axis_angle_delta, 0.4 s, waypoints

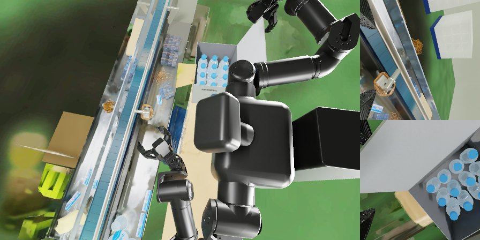R -119 -673 471, 0 -21 -98, 79 -60 13, 94. L 356 -57 375, 71 -60 -38, -65 -76 0, 95. Camera 161 167 1242, 5 -33 -94, -99 -14 0

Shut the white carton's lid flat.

right position: 11.0 0.7 0.3; rotation: -0.02 -0.08 1.00 5.0; gripper: 9.5
left position: 0.0 0.0 0.0; gripper: 9.4
